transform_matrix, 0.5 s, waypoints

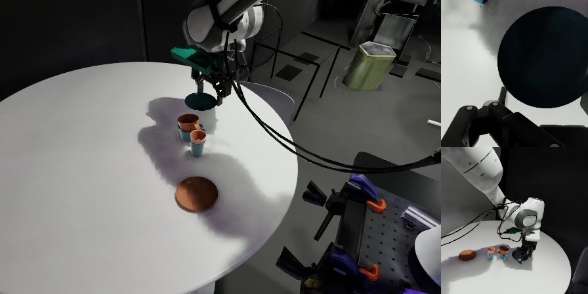R 668 -220 52, 0 -2 -100, 96 -27 0, 82. Camera 338 429 519, 28 -68 -68, -88 -46 10
matrix: 0.268 0.964 0.000 0.668 0.963 -0.268 -0.019 -0.220 -0.018 0.005 -1.000 0.052; gripper: 0.082

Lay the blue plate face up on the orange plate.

matrix: 0.155 0.988 -0.002 0.644 0.988 -0.155 0.002 -0.186 0.002 -0.003 -1.000 0.084
